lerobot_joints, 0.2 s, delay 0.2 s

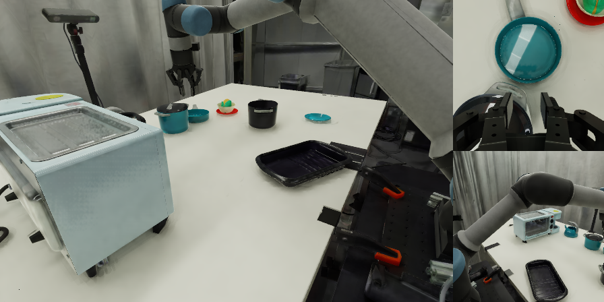R joints -198 -36 47 -107 -97 45, 845 -169 135, 7 -15 -99, -90 -44 0, 31. Camera 187 496 348, 52 -72 -45, -82 -58 -3
{"j1.pos": -198.2, "j2.pos": -36.0, "j3.pos": 46.9, "j4.pos": -107.4, "j5.pos": -97.1, "j6.pos": 45.2, "grip.pos": 36}

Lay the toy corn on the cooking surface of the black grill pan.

{"j1.pos": -205.7, "j2.pos": -41.1, "j3.pos": 64.7, "j4.pos": -133.9, "j5.pos": -105.1, "j6.pos": 35.0, "grip.pos": 55}
